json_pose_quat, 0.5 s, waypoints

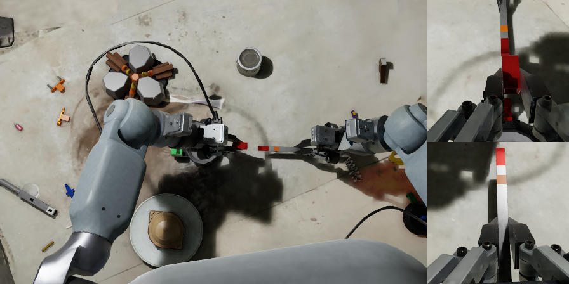R 312 -213 36, 10 61 -79, 99 -17 0, 11. L 333 -74 72, -13 -75 -65, -98 18 -1, 16. Camera 117 19 1204, 20 -3 -98, -14 -99 0
{"right": {"position": [0.312, -0.213, 0.036], "rotation": [0.212, -0.723, -0.608, -0.250], "gripper": 0.011}, "left": {"position": [0.333, -0.074, 0.072], "rotation": [0.319, 0.579, -0.699, 0.274], "gripper": 0.016}}

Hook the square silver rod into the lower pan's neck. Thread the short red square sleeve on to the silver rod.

{"right": {"gripper": 0.000}, "left": {"position": [0.333, -0.083, 0.049], "rotation": [0.332, 0.579, -0.688, 0.283], "gripper": 0.000}}
